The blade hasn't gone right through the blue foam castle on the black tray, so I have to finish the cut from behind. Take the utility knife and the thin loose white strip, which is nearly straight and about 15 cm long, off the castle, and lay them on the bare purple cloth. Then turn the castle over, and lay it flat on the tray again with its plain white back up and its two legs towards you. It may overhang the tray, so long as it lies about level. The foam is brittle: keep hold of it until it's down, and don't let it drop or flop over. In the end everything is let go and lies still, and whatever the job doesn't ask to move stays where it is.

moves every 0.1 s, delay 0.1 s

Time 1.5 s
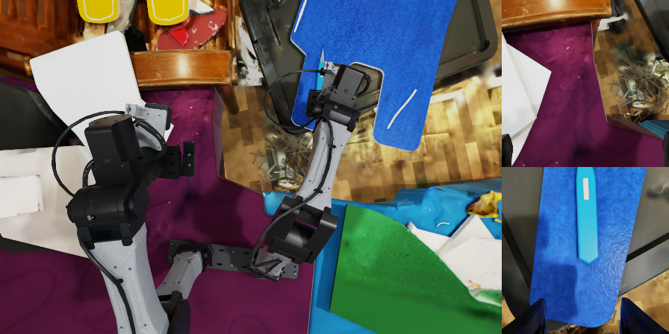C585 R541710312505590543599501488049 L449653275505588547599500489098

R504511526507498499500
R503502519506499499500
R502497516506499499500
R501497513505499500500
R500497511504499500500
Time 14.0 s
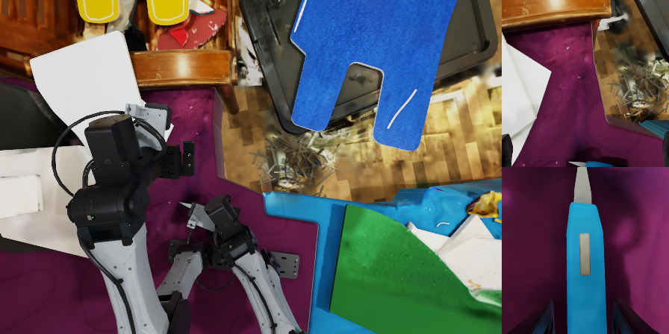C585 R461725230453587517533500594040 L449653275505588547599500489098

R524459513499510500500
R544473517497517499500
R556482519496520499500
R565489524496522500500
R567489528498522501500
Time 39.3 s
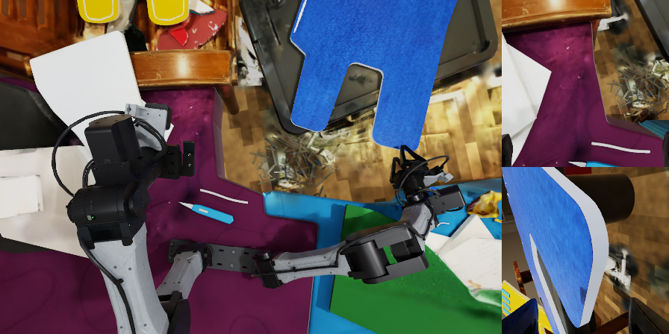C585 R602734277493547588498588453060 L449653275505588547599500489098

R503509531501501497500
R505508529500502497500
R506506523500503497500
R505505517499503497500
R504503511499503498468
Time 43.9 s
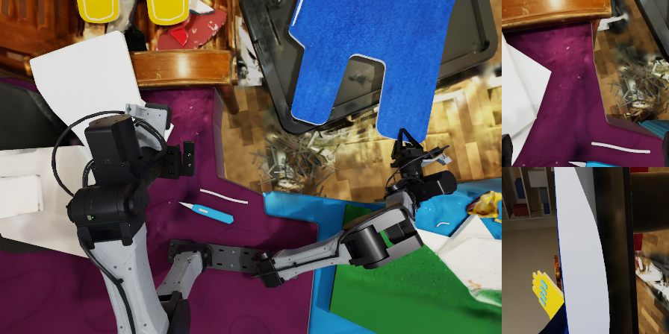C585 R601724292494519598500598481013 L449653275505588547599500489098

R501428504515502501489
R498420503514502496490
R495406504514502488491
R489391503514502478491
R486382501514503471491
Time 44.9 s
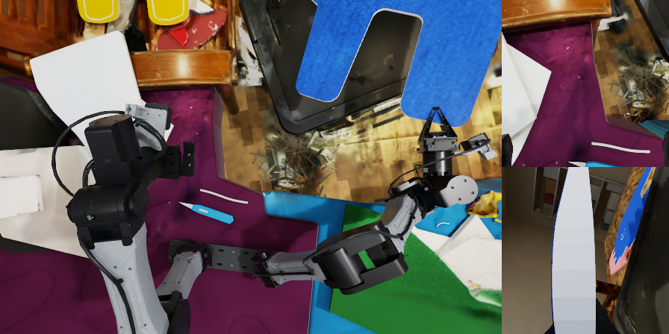C585 R596673294501494600531595505010 L449653275505588547599500489098

R482439496503509466491
R482440495502510465491
R481442494501510464491
R480447493500510464491
R480452493499511464491
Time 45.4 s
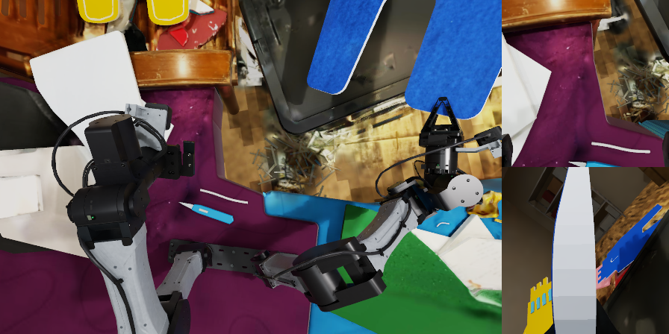C585 R591655295507491599565576502010 L449653275505588547599500489098

R480458493498511465491
R480462493498511465491
R481466493497510465491
R481469492497510466491
R480472492497510465491
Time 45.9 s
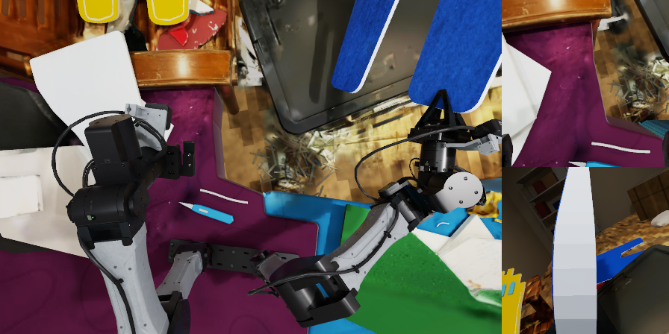C585 R584644295513492599588546492010 L449653275505588547599500489098

R479474491497511465491
R478478491497511464491
R479480491497510463491
R480484490497510463491
R480487490496510463491
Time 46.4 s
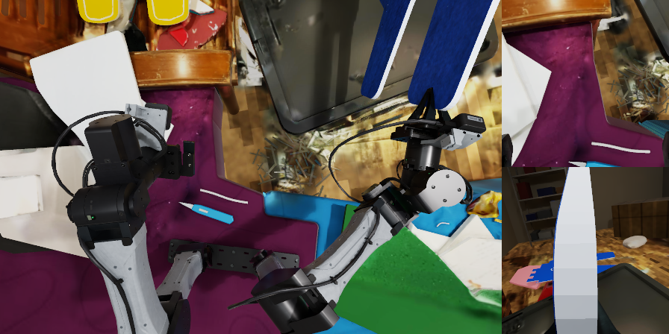C585 R577641295519494598598510482010 L449653275505588547599500489098

R480491490496510464491
R479493490497510463491
R480497490497510463491
R480498490497510462491
R481498490498510460491
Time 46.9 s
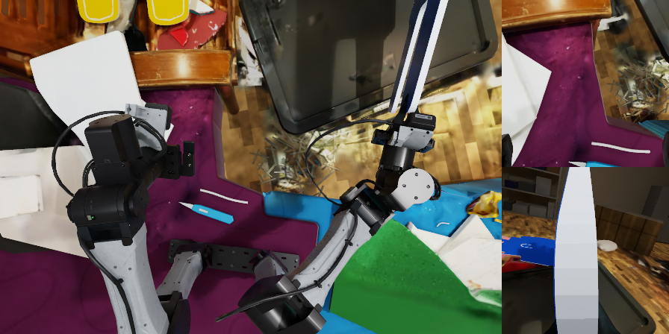C585 R571650294525499597593474476010 L449653275505588547599500489098

R481497489499509459491
R481498489499509458491
R482499489499509459491
R482502490500509459491
R482502490500508459491
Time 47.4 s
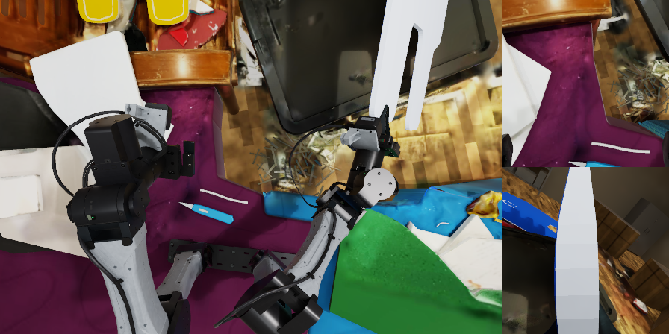C585 R563665293531504595576439477010 L449653275505588547599500489098

R483507491499508459491
R485513492498508460491
R486521493496508462491
R487525493494508463491
R487522493493508463491
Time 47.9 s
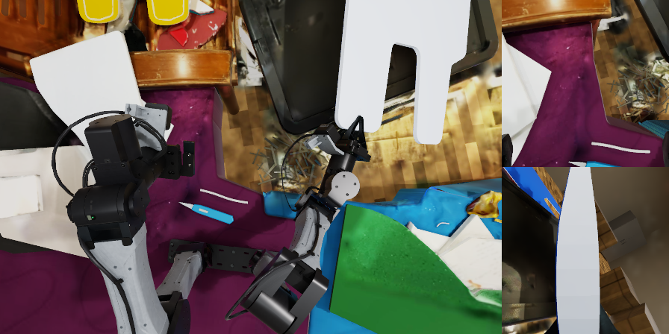C585 R555684292536506593547412488010 L449653275505588547599500489098

R488519494493507464491
R490513494494506467491
R493508495496505470491
R496497496499504475491
R498488497502504480491
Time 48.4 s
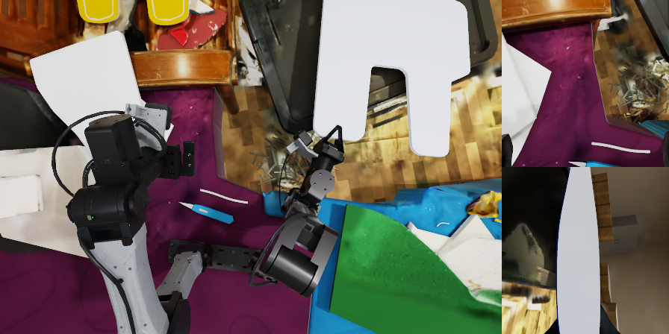C585 R549705290542516590518402509010 L449653275505588547599500489098

R501478498506503485491
R502474498508502489491
R502475498508501492491
R501477498508501494491
R500479498508500495491
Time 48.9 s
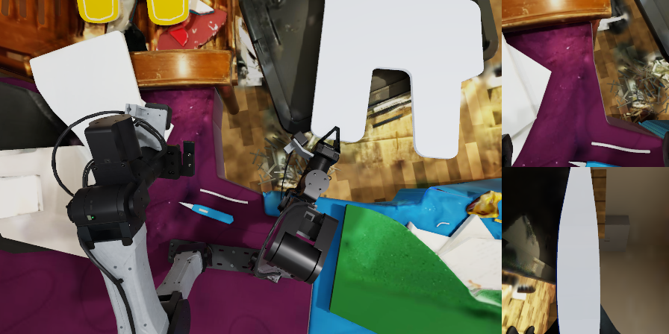C585 R549706290545514588507401512010 L449653275505588547599500489098

R500480498507500495491
R500480498507500495491
R500481498507500496491
R500481498507500496491
R500481499507500496491
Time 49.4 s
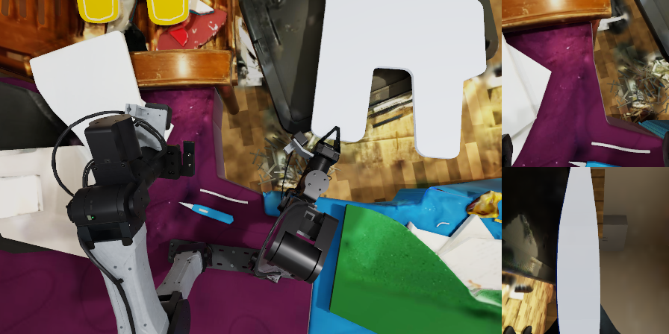C585 R549705290545513588506401511010 L449653275505588547599500489098

R500481498507500496491
R500481498507500496491
R500481498507500496491
R500481498507500496491
R500481498507500496491
R500482499506500497491
R501484500506500497491
R501485500505500497491
R501486500504500498491
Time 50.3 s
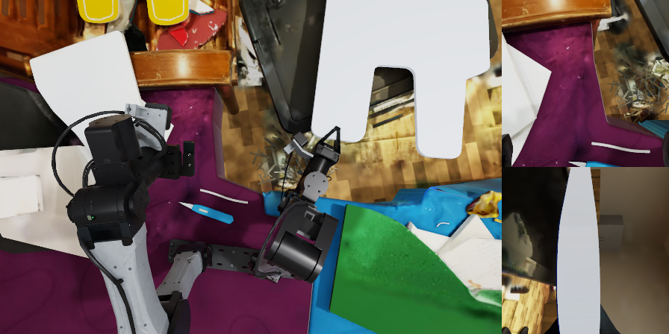C585 R549704290545510589505401509010 L449653275505588547599500489098

R500487500504500498491
R500487500504500498491
R501487500504500498491
R501488500504501498491
R501489500504501498491
R501491500503500498491
R501493500503500499491
R500496500502500499491
R500498500
R501501500500500500491
R501503500
R500503500500500500491
R500505500
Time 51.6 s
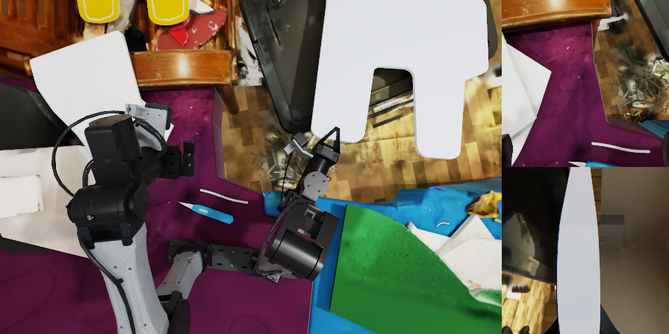C585 R549705290545512588505401510010 L449653275505588547599500489098

R501505500499500500504
R501503500
R501502501500500500500
R501504501500500501490
R501504501500500501490
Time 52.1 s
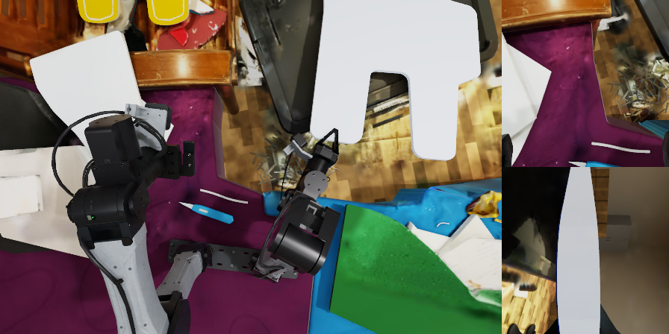C585 R548709289545515588506401514010 L449653275505588547599500489098

R501504501499501501504
R501506501
R502509501498501501500
R501512501497500502500
R501515501496500502500
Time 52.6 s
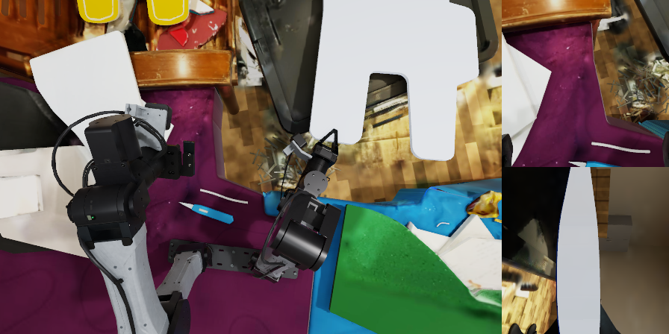C585 R548710289545515588506401514010 L449653275505588547599500489098

R501520501495500503507
R501525501493500504500
R500531500491500505514
R500535499490500506500
R500540498489500506500
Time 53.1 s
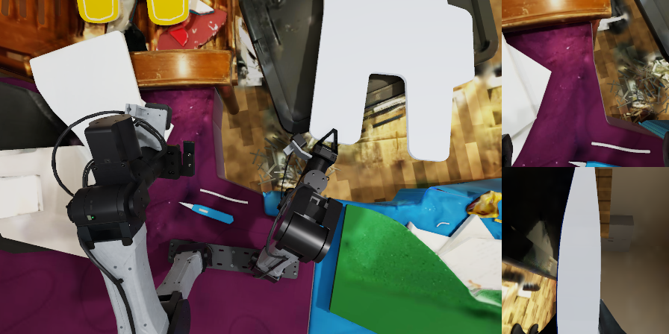C585 R549714289545517588507401515019 L449653275505588547599500489098

R500539498489500506492
R500537498489501505500
R500534499490501505500
R500534498490501505506
R499536497490500506506
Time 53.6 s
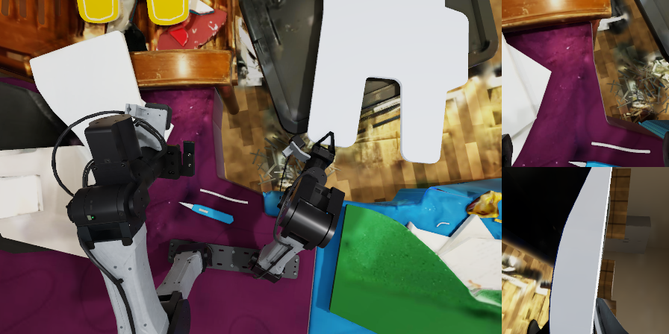C585 R548724289544526586511403523017 L449653275505588547599500489098

R498535496489500506507
R498534495488500506500
R498532495487500507506
R497534494485500508500
R497535493485500508505
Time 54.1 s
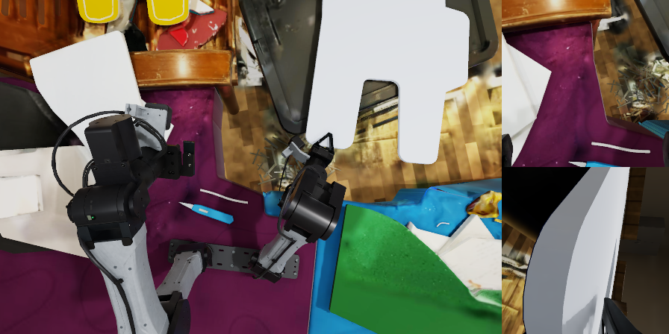C585 R548731289543533584515406530028 L449653275505588547599500489098

R497533492485501508500
R497528492487501507500
R497524493489501506500
R497519494491500505500
R498515496493500504500
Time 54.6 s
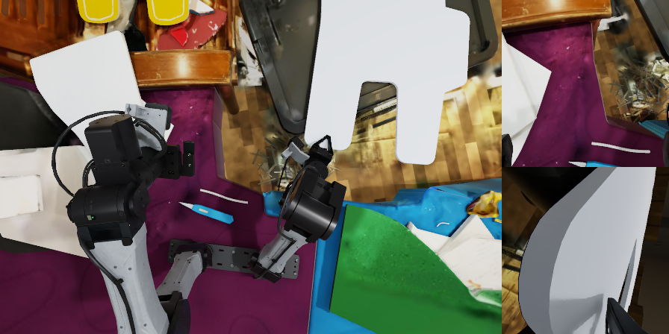C585 R548737288542543580519410538031 L449653275505588547599500489098

R498513496494500504500
R498511497494500503500
R498511497494500503500
R498511497495500503500
R498510497495500503500
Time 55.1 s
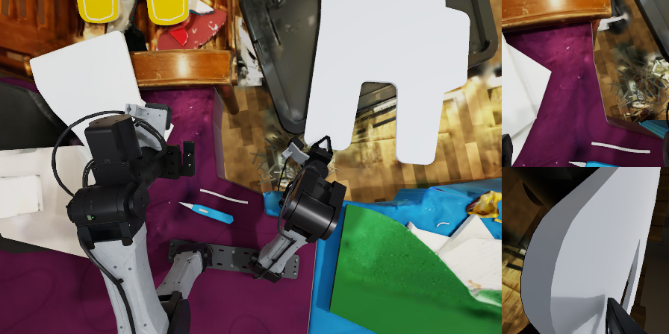C585 R548738287541544580520410540031 L449653275505588547599500489098

R498510497495500503500
R498510497495500503526
R498510497495500503526
R498510497495500503513
R498509497495500503500
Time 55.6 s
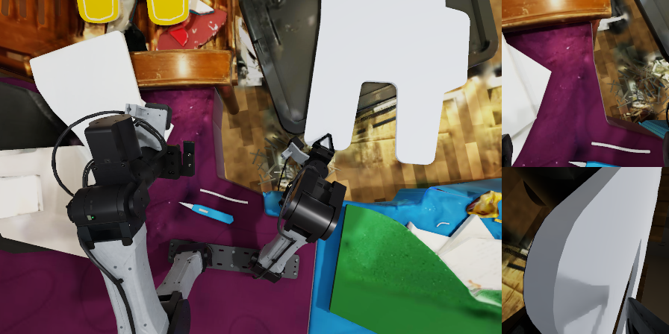C585 R548738287541545579520411540056 L449653275505588547599500489098

R498507497496500502500
R499504498
R498499497
R497496495
R493491487498500501500
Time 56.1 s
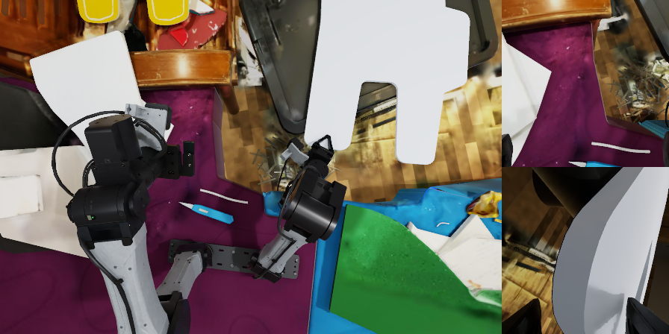C585 R547740287540548578522412543057 L449653275505588547599500489098

R490486480
R487478475496500502500
R487473474495500503500
R488465476493500504500
R489463478491500505500
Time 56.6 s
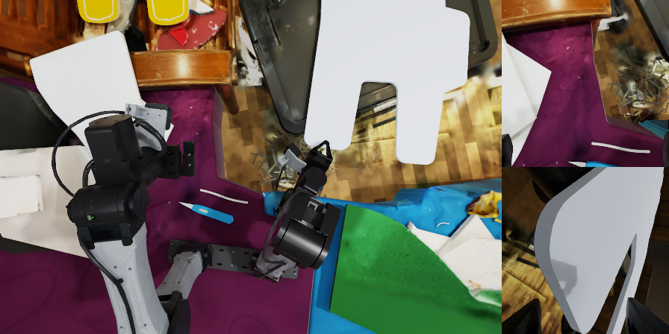C585 R544729281540548578522412543057 L449653275505588547599500489098

R490470479487500507500
R489481478484500509500
R491498481482500509500
R491507483483500509500
R493516485486500508500
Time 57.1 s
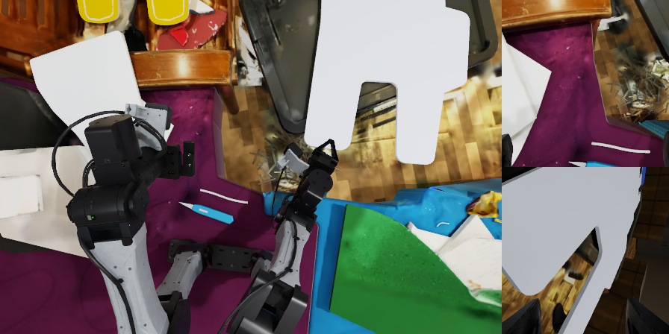C585 R543709278540550577523414545057 L449653275505588547599500489098

R495516488489500506500
R497510493494500503500
R498503497497500502500
hold
hold
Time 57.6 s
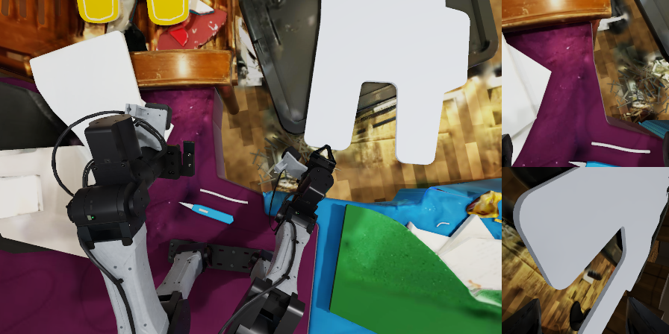C585 R541714274537560571527420554057 L449653275505588547599500489098

R501498501
R501497501
R501497501
R501497501
R501497501
R501497501
R501497501
R501497501
R501497501
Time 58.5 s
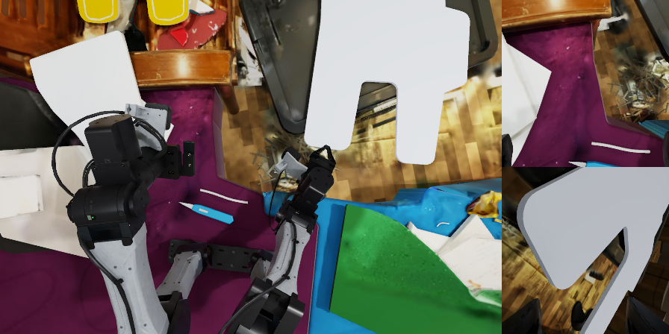C585 R541714274536561570528421554057 L449653275505588547599500489098

R500498501
hold
hold
hold
hold
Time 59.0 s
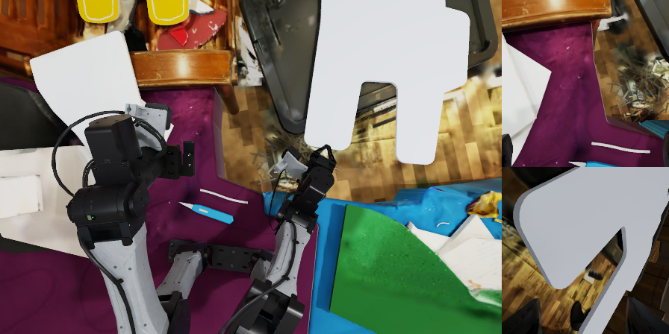C585 R541713274536561571528421554057 L449653275505588547599500489098

hold
hold
hold
hold
hold
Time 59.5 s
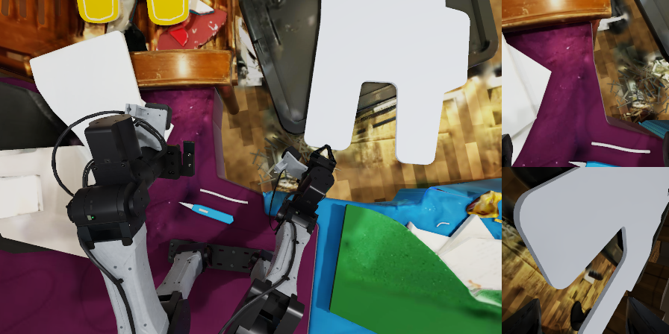C585 R541713274536561571528421554057 L449653275505588547599500489098

done
